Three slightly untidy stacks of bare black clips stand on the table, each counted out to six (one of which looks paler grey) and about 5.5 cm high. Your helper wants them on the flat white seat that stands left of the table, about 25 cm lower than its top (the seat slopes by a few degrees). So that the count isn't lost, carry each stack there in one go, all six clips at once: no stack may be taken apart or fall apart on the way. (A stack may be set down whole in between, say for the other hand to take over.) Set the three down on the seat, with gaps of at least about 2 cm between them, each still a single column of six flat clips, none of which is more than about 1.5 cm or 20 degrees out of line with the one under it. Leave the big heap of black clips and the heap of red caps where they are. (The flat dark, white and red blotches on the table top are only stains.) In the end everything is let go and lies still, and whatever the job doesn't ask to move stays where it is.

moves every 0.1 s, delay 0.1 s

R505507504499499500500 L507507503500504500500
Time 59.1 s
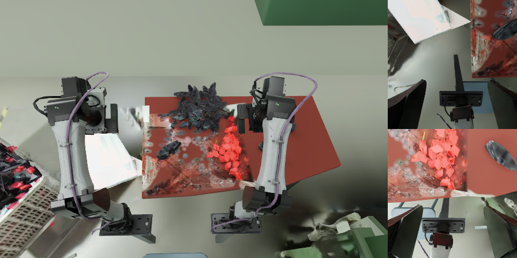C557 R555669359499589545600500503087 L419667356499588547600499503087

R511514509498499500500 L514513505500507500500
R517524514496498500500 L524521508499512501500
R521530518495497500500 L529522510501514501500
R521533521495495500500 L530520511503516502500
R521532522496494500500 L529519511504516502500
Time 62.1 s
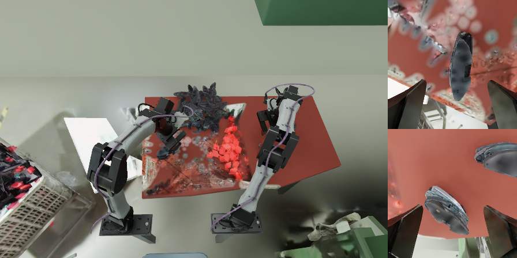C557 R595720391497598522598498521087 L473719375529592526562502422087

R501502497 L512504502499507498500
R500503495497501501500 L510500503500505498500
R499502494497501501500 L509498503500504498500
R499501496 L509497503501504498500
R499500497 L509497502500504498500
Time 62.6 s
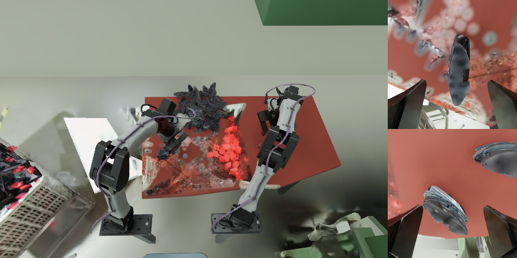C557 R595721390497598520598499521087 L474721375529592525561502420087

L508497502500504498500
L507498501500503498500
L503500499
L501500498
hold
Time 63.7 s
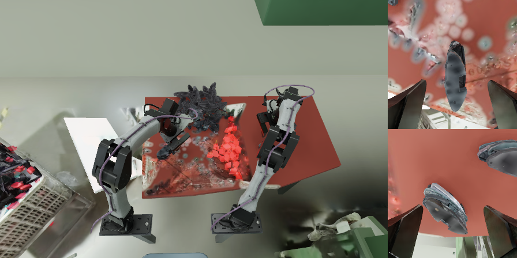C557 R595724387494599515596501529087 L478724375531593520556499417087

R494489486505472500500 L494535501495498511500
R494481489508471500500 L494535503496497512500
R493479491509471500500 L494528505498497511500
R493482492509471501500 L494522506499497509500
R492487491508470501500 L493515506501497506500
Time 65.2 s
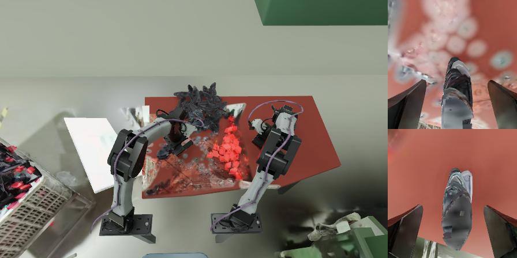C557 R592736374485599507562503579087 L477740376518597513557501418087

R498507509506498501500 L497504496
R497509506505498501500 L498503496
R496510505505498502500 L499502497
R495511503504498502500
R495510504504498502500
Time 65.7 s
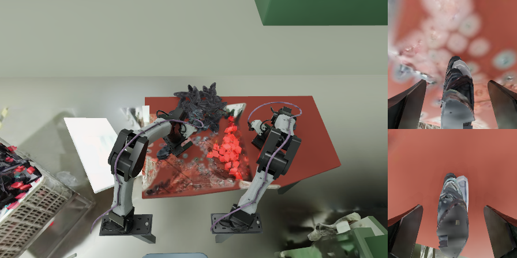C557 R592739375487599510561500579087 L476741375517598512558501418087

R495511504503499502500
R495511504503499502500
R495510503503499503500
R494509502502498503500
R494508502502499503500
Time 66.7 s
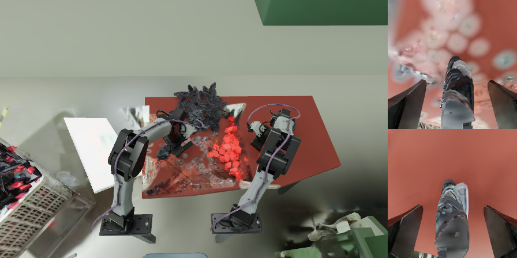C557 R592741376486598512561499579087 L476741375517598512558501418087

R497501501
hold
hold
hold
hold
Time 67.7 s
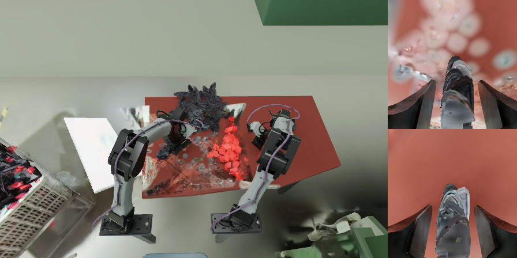C557 R591742376484598512560499580039 L476742375516598512558501418039

R502499498500500500461 L500499500500500500461
R502499498500500500464 L500499500500500500463
R502499498500500500464 L500499500500500500463
R502499498500500500464 L500499501501500499463
R502488498 L499489501
R502478498 L498478500
R502463498 L489468500501497500490
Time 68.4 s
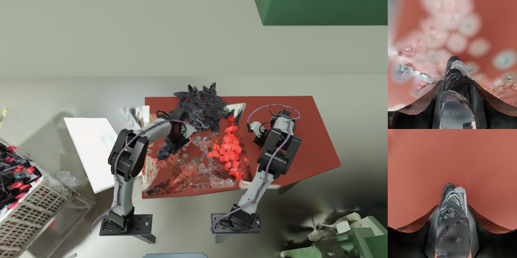C557 R592741375484598512560501580037 L476741375516598512558500418038

R502450499 L480458500501495500490
R499439502 L469457501502491499490
R495434501 L459459505505487498490
R481440496501501498490 L453467504505485497490
R468447495 L452478498503485498490
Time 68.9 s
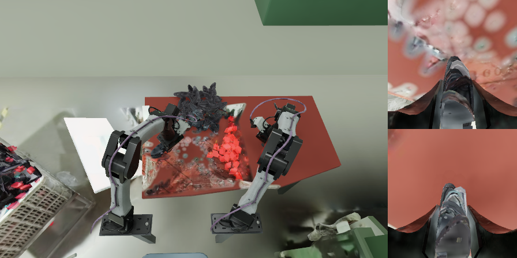C557 R593729376484598512560500580037 L465734376515598514566501425038

R456460493501503499490 L453486495502486499490
R450471494500504499490 L455488496502486499490
R450480491500505499490 L456486498504486498490
R453484492500506499490 L456484501505486498490
R455484494502507498490 L456484502506486498490
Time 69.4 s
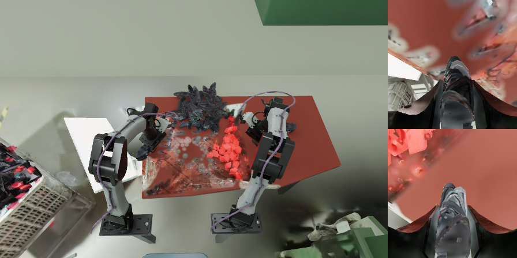C557 R574723374482598509559504580037 L446734373511598513580499439038

R457482499504507497490 L457484502506487498490
R457482501505507497490 L457486502506487498490
R458482503506507496490 L457486502506488498490
R459483502506507496490 L457487503507488498490
R459484502505508496490 L458489502507488498490
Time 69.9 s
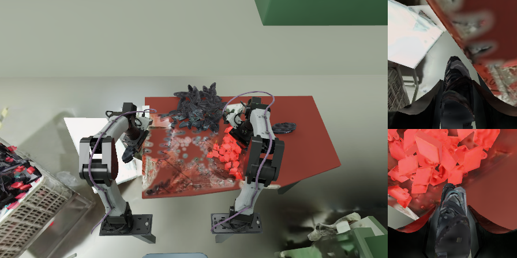C557 R555723373481598508561506579037 L427734373508598516590499457038

R460484502506508496490 L459492502507488498490
R460484502506508496490 L459494503507488499490
R460484501506508496490 L460500504507488499490
R460484502506508497490 L460505504506488499490
R460484502506508497490 L462513503505488498490
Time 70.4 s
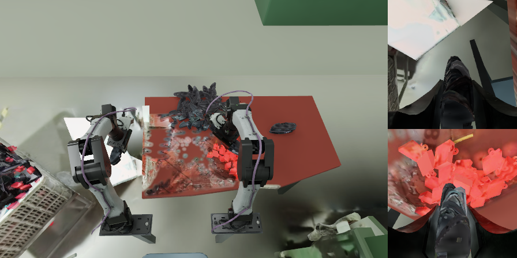C557 R537723373482598507563506578037 L410735372504598521597501476038

R460484503507508497490 L463520503504488498490
R459484504507508497490 L466527502503488497490
R458484506507508498490 L468530503503487498490
R457484507507508498490 L468530504504487498490
R456484510508508498490 L469530505504486498490
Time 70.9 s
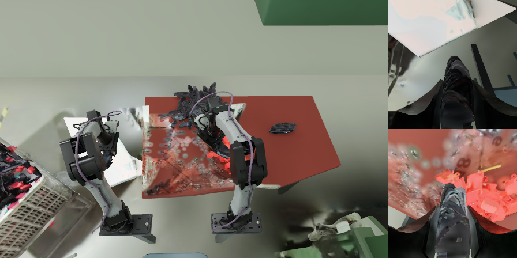C557 R520722370483598507565506576037 L396745371502598521600500492038

R455488511507508498490 L468530505505485498490
R455491510506508498490 L468531505505485499490
R455492509505508498490 L467530506505485499490
R455491508505508499490 L467530507505485499490
R454490508506508499490 L465529508505484499490
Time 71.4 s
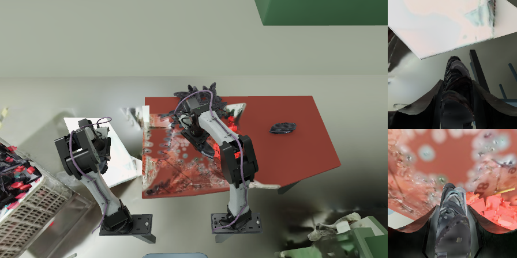C557 R502721371484598509567504574037 L384759370500598520600499509038

R455490506505508499490 L462526511506484500490
R455491505505508498490 L460524514507484501490
R455491503504508498490 L459523515507484502490
R457492501503508498490 L459524513507484502490
R457492499502508497490 L459525511506484502490
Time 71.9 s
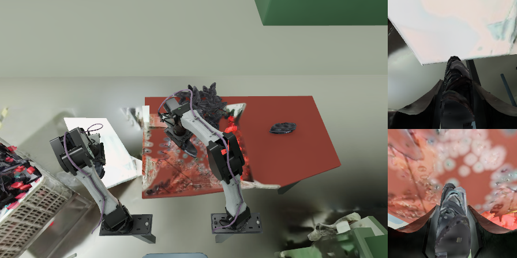C557 R483721372483598512569504572037 L373773369497598521596497527038

R459497499502508497490 L459526510506484502490
R459501499503507497490 L458526509505483502490
R465510497502507497490 L459527509505483502490
R468515498503507497490 L459528508504483502490
R476521500503506498490 L464530507504485502490
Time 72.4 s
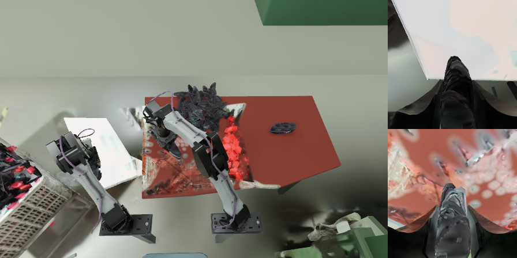C557 R466727370485598510572504569037 L359788371493597522589496546038

R480523503504505498490 L469530507504487502490
R484514506506504500490 L477520506503490502490
R487514508506504500490 L481518507503493502490
R490514507506503500490 L482515508503495503490
R491517505505503500490 L482516508503496503490
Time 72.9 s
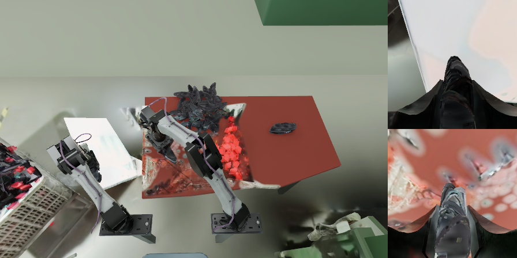C557 R463733371486598510574504567037 L356797371492597522585495552038

R493517503504502499490 L484513505503497503490
R493514504505502499490 L486512504502497503490
R492510504505502499490 L485509505502497503490
R493508504505502499490 L484508506503497503490
R493507503505502499490 L485506505503497503490
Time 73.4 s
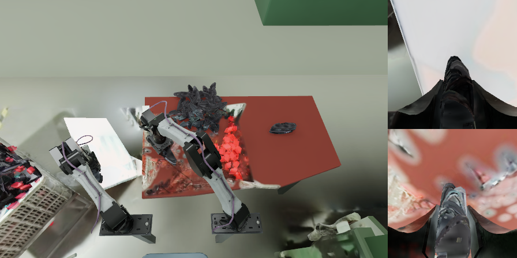C557 R463738371486598510574504567037 L355803372492597522585495553038

R494508503504502499490 L487506504502497503490
R495510502504502499490 L487507504502497503490
R494510503504502499490 L486507505502497503490
R495508502504502499490 L487505505502497503490
R494504503504502499490 L487502505502497503490
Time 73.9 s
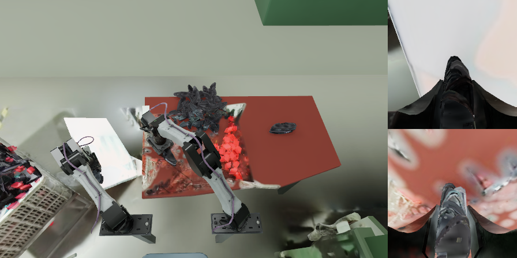C557 R463741371486598510574504567037 L355806372492597522585495553038

R494502503504502499490 L487500504502497503490
R494501503504502499490 L487500504502497503490
R494501503504502499490 L488500504502497503490
R494501503504502499490 L487500504502497503490
R495501503504502499490 L489500503502497502490
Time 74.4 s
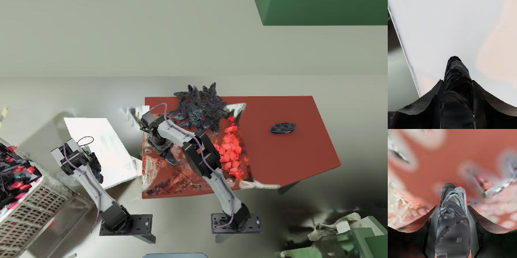C557 R463742371487598512575502567037 L354806373491597523584495554038

R495501503503501500490 L492500501
R496501503 L495500500
R498501502 L498500500
R498500502
R498500502
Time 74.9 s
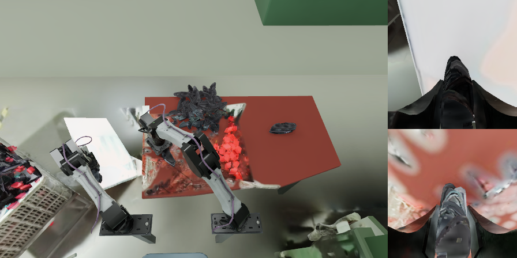C557 R462742371487598514575500566037 L352806373490597524583495555038

R498501502
R498500502
R499500502
R499500502
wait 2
R499500501500500500540 L499500501500501500523
R499501501500500500540 L499500501500501500523
R500501500500500500540 L500500500500501500522
R504501497499500499511 L503501497
R505501496499500498507 L504501496
R506501496 L505501496
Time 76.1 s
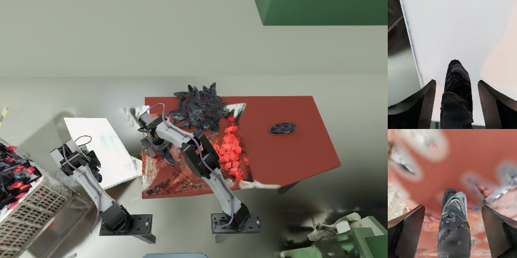C557 R460742372485598516575501566083 L351806374488596525583496555060

R506501496 L504501496
R506501496 L504501496
R506501496 L504501496
R505491496 L504491495
R505480496 L504480495
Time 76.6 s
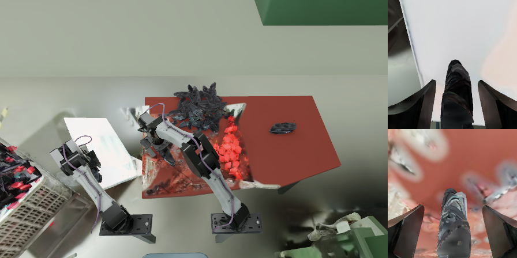C557 R460742372486598516575500566084 L351806374488596525584496555060

R504466497 L503466495
R501451499 L500450498
R498439503 L495436504
R499436502 L490429508504500504500
R515447502502505501500 L498431508504499504500
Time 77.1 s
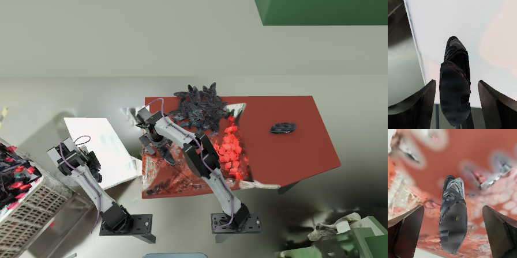C557 R460730373487598515575500566084 L353795371491597522583495555060

R530457503502510499500 L509438505502499502500
R542468504503515498500 L521447503501499501500
R549468510505520500500 L528452504501498501500
R548468514508521502500 L534453507502498502500
R543469518511521504500 L534451511503497503500
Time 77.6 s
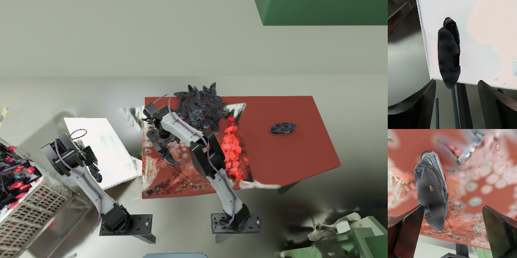C557 R476727372497599513584495554084 L360780369490597522584496555060

R538472520513521504500 L531450512504496504505
R536474521513521504500 L528450512504495504505
R536474522513521504500 L529451511504495504505
R537475522514521504500 L531453509504495503500
R539475522514521504500 L534454506503495503500
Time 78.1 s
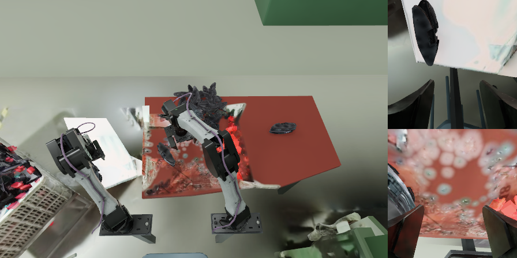C557 R495726376505598520595489529084 L374765371487596525583497555066

R539474522514521503500 L534454505503495502500
R539474523514521503500 L534454505503495502500
R539475523514521503500 L534455504503495502500
R540476521514521502500 L535456503502495502500
R541476521514521502500 L536457501502495502500
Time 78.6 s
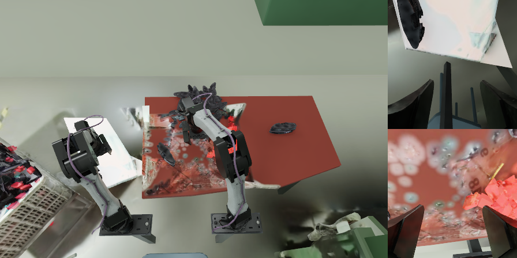C557 R511725380512596523599486506084 L385753372485595526583497556066

R541476521514520501500 L536457500502495502505
R541476521514520501500 L536458499502494502505
R542476521514520500500 L536458499502494502505
R542476520515520500500 L537460498502494502500
R543476520515521500500 L538462496502494502500
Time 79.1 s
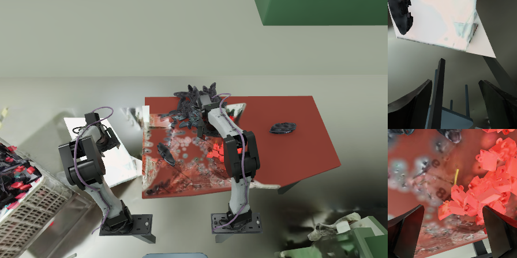C557 R528725384521594525597483481084 L398740373483595527582498557072

R544476520515521500500 L539463496502494502500
R544476521515521499500 L540464496502494502500
R544476521514521499500 L540466496502494502500
R544476520514520498500 L540467497503493502505
R544477520514520498500 L540466500504493502505
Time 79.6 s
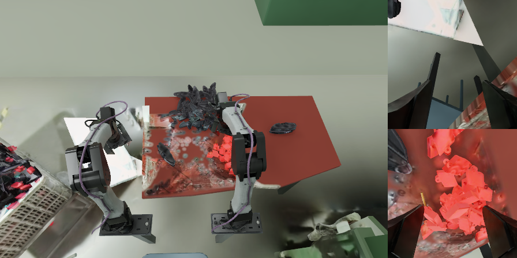C557 R547725387531592524587483454084 L416731372482595525581500558075

R545477522514520498500 L540466502505493502500
R545478524514521498500 L540466504506493503500
R546478526515521497500 L541468504507493503500
R546480527514521497500 L542470504507492503500
R546484526513521496500 L542473504507492502500
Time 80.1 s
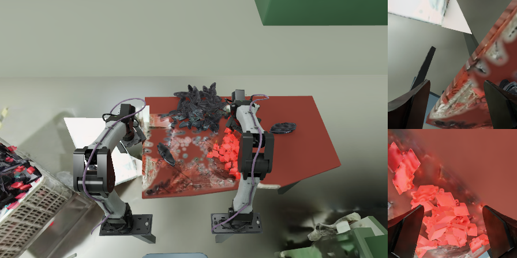C557 R563723390539589523574485434084 L432727371480595525581502559076

R547486525512521496500 L541475504507492502500
R548485524512521496500 L541479503507492502506
R549484524512521496500 L542482503506492502506
R549484524512521496500 L542486503505492502505
R549484522511521496500 L542490503504492502500
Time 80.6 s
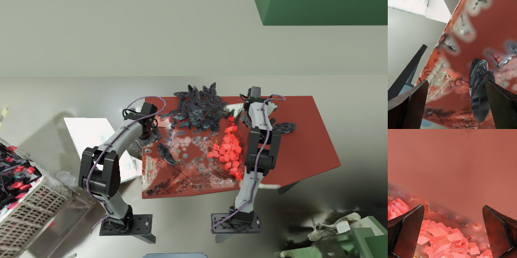C557 R582723396547586518553489416084 L452722372478593529579499561082

R548485519510521496500 L537493501503492503500
R548486516509521496500 L533493500503493503500
R548486514508521496500 L520491501503493502500
R547487511507521496500 L508491501503494502500
R535487507505516496500 L501491501503495502500
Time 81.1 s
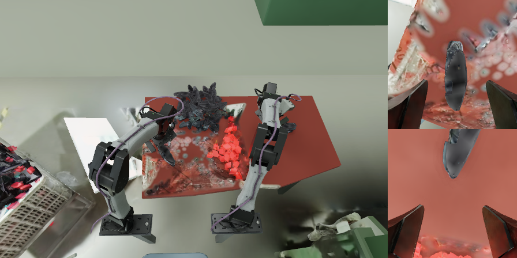C557 R600723403554583513531495405084 L462722372476593529577500563083

R530488505504514497500 L499492501502496502500
R526488504504513497500 L500492501502497501500
R527487506504512497500 L501492501502497501500
R526488502503512497500 L501494501502498501500
R523488501503510497500 L501495500
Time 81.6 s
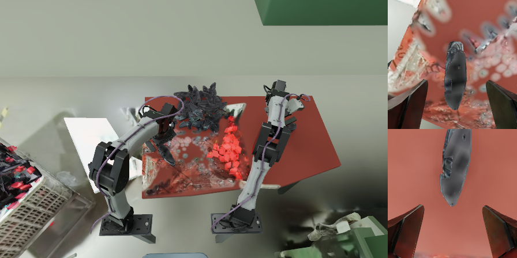C557 R608723405556582509519498402084 L462721372474592529575500566083

R519489500503509497500 L501497500
R517489500502508497500 L501498500
R517488501503507497500 L501498500
R517488501503507497500
R517489499502507498500
